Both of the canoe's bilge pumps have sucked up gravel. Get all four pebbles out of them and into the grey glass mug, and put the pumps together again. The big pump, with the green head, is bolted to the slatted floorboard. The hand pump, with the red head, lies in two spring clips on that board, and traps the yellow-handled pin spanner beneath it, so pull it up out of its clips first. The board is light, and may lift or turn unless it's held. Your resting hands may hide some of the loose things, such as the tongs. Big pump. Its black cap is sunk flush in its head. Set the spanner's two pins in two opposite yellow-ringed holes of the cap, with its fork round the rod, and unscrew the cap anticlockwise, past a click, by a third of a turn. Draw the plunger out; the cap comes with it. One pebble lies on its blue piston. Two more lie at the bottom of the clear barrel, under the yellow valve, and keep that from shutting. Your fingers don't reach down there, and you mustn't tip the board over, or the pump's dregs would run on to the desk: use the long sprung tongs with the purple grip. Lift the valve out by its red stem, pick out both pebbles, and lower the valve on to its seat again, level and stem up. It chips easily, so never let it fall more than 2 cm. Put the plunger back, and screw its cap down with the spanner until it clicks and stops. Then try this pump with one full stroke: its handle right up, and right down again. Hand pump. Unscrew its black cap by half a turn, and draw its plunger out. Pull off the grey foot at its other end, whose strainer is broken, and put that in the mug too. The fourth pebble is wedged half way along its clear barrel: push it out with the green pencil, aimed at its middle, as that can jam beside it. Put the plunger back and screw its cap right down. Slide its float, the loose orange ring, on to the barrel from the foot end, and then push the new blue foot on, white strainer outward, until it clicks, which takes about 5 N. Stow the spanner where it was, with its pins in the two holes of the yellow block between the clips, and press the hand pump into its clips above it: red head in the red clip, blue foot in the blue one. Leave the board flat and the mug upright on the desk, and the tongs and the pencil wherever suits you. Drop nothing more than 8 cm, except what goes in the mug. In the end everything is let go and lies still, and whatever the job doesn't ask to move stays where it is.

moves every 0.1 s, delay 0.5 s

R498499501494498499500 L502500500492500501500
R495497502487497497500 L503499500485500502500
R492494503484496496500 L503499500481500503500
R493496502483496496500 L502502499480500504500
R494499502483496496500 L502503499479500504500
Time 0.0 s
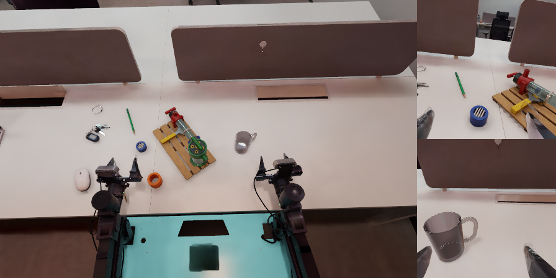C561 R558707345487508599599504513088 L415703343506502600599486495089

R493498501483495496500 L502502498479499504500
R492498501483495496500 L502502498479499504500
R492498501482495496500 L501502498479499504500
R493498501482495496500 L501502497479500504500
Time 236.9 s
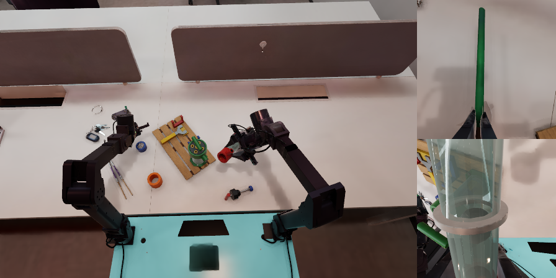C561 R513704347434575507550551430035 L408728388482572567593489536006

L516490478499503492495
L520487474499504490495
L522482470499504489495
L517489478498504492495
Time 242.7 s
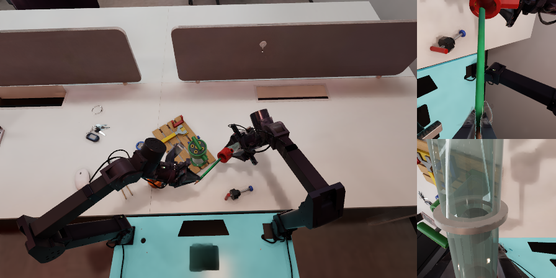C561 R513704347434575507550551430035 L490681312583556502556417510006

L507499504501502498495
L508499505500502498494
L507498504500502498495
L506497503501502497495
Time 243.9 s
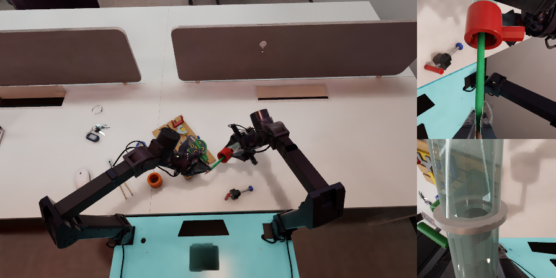C561 R513704347434575507550551430035 L498688322583555499555417508006

L501495497500502498495
L501495497500502498495
L501495497500502498495
L501495497500502498495
L501495497500502498495
L501496498
L501497499
L501498499
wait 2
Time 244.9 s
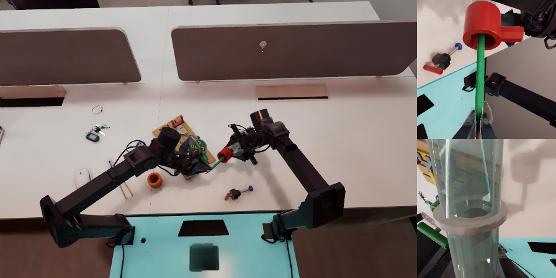C561 R513704347434575507550551430035 L499687322584555498555417508006

hold
L501501502501499500495
L501503504
L503505507501499501495
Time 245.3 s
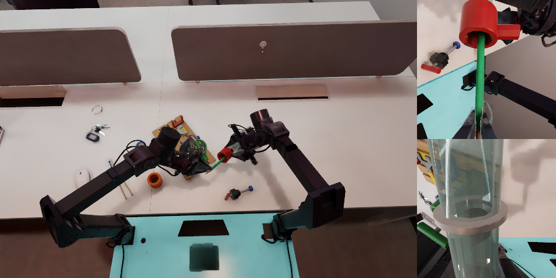C561 R513704347434575507550551430035 L499687322584554498554416508006

L504508509
L506509510
L507507510
L507506510
L507506510
L507506510
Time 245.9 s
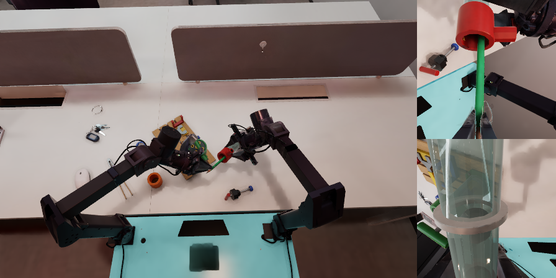C561 R513704347434575507550551430035 L500687323584554498554416507006

L507506510
L507506509
L507506509
L507506509
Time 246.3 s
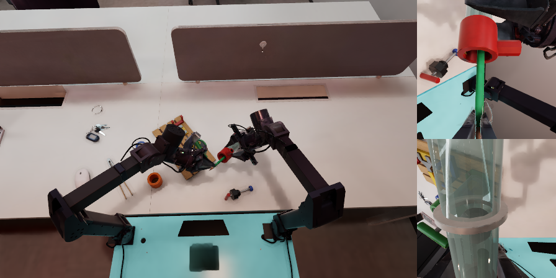C561 R513704347434575507550551430035 L502689326584554498554416507006

L507507509
R498499498 L504506507
R497498498 L503505507
R498498498 L504506509
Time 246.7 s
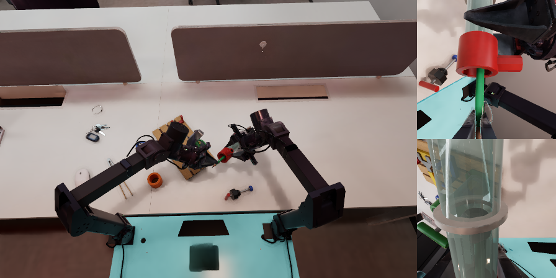C561 R513704347434575507550551430035 L505691330584554499554416507006

R498499498 L504507510501498502495
R498498498 L504507510501498502494
R497498497 L504508510501498502495
R496498497 L504509510501498502495
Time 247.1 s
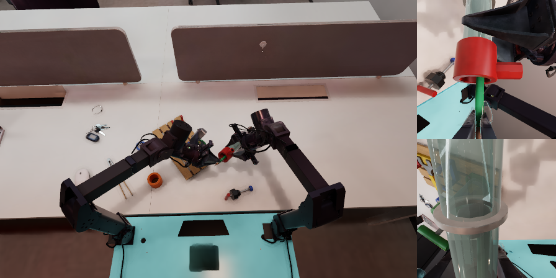C561 R514704348435575508549551429035 L507692331584554497554416507006

R494497496499499503490 L502508509501497502495
R493495495499498504490 L501507507501497502495
R493495494499498505490 L500506507501497502495
R493495494499497505490 L500506507501497502495
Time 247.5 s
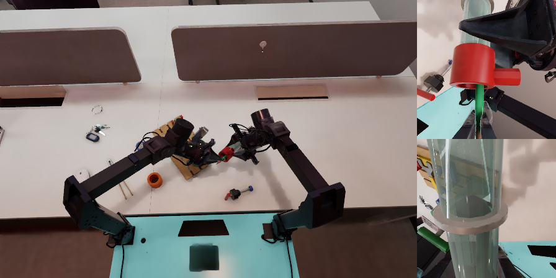C561 R515705348436576510550550429035 L509693333585553497553416507006

R493494494499497505490 L500506507501497502495
R493494494499497505490 L500506507501497502495
R493494494499497505490 L500506507501497502495
R492494494499497505490 L500505506501497502494
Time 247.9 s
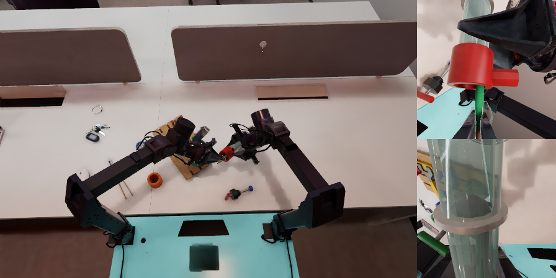C561 R515705349437577510549550429035 L509693334585553496553416507006

R492494493499497505490 L499505506501497502494
R491494493498497505490 L499505505501497502495
R491494493498497505490 L499505505501498502494
R492494492498497505490 L499504505501498502494
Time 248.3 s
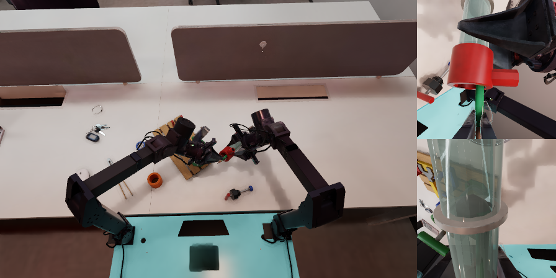C561 R515705349437577511549550429035 L509693334585553496553416507006

R492494492498497505490 L499504505501498502494
R491494492498497505490 L498504505501497502494
R491494492498497505490 L498504504501498502495
R491494492498497505490 L498504505501498502495
R491494492498497505490 L498504505501497502495
R491494492498497505490 L498504504501497502495
R491494492498497505490 L498504505501497502495
R492494493499497505490 L499504505501498502495
R492494493499497505490 L499504505501498502495
R493494493498497505490 L499504505501498502495
R492494493498497505490 L499504505502498501495
R492494493498497505490 L499504505502498501495
R493494493498497505490 L499504505501497501495
R493493493499497505490 L499504505501497502495
R495495496499498503490 L498503503
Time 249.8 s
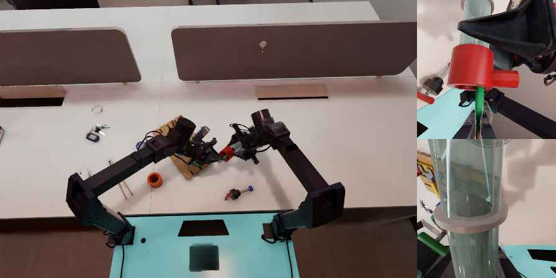C561 R515705349437577511549550429035 L509694334584553496554416507006

R506502504501502497490 L499500497
R506503504501502497490 L499499496
R506504504501502497490 L499499496
R506504504501502497490 L499499496
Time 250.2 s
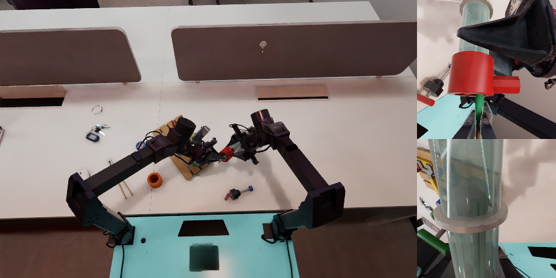C561 R512703346432573506549552430035 L509695336584555500555417507006

R506504504501502497490 L499499496
R506504504501502497490 L499499496
R506504504501502497490 L499499497
R506504504501502497490 L499499497
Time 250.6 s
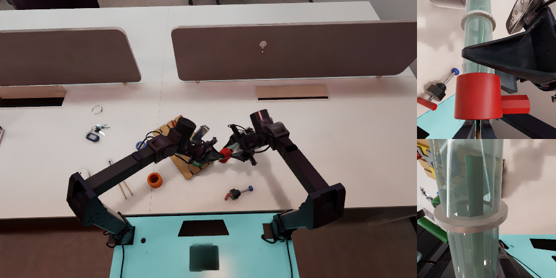C561 R512703346431573506549552430035 L509695336584555500555417507006

R505503503501501497490 L500498498
R503503502 L500498498
R503502502 L500498498
R503502503 L500498497
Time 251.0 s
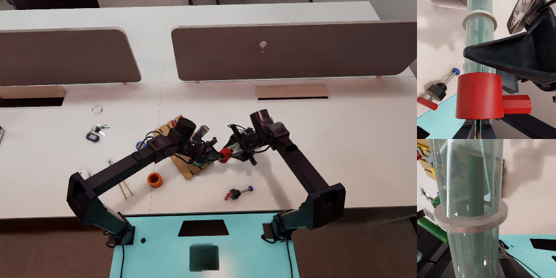C561 R512703346431573506549552430035 L509695336583556500555417508006

R503502503 L494493490
R503502503 L488489482
R504502503 L485488479
R504502503 L487491481
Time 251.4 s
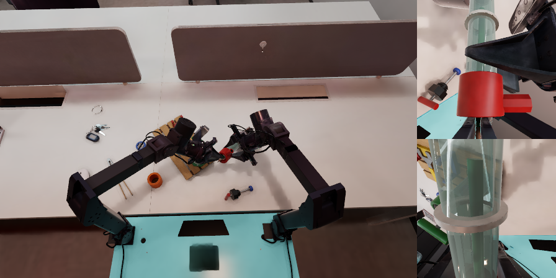C561 R512703346432573507549552430035 L509695336583556500556417508006

R502502502 L490494484
R501501502 L495496489
R502501502 L496497490
R502501502 L495497490
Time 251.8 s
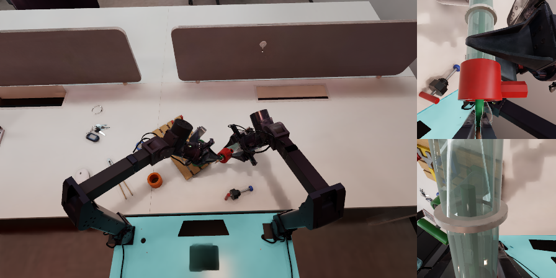C561 R512703346432573507549552430035 L506693334583555501555417508006

R502502502 L494496490
R502502501 L495497491
R502502502 L495497491
R502502502 L495497491
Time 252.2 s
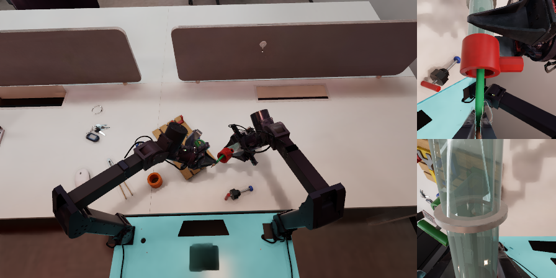C561 R512703347433574507549552430035 L503690329583555501555417508006

R501502501 L496497491
R501502501 L498499493
R502502502 L499500495
R502502502 L500501497
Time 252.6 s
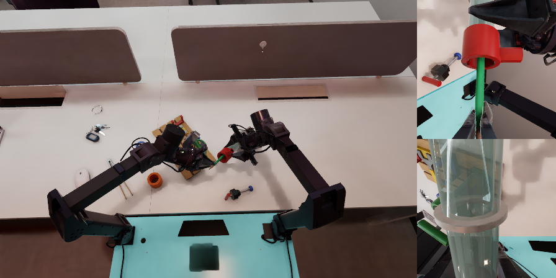C561 R512703347433574507549552430035 L501689327583555501555417508006

R502502502 L500500497
R502502502 L500500497
R502502502 L500501497
R501502501 L500500497
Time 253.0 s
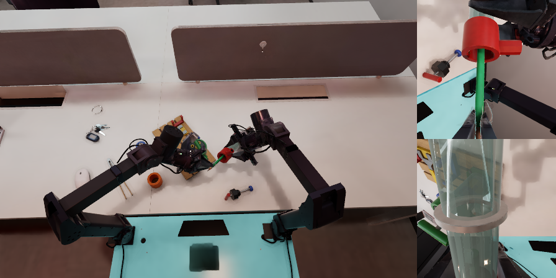C561 R513703347433574507549552430035 L500688325583555501555417508006

R501502501 L500500497
R501501501 L500500496
R502501502 L500500496
R502501502 L500500497
L500500497
L500500497
L499499494
L498498492498502500494
L499498494
L501499496498502501494
L504499501
L506503504
L507504505
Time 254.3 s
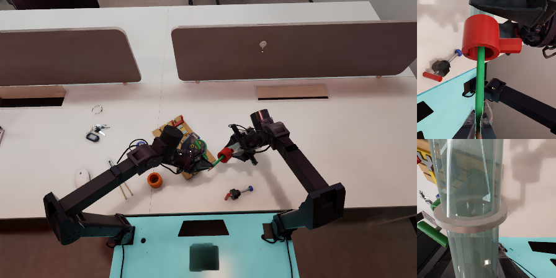C561 R513704347433574507549552430035 L500688325583556501555417508006

L509502505
L509501507501502498494
L509502507501502498494
L509502507500502498494
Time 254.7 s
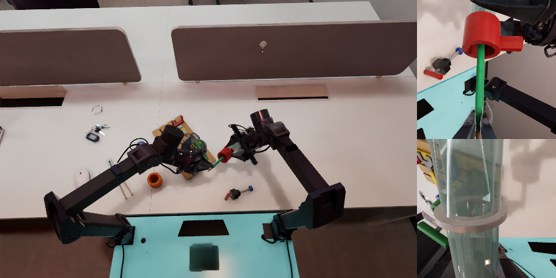C561 R513704347433574508549551430035 L501689325582557500557418509006

L509501507500502497494
L509501507500502497494
L509501506501502498494
L509501506
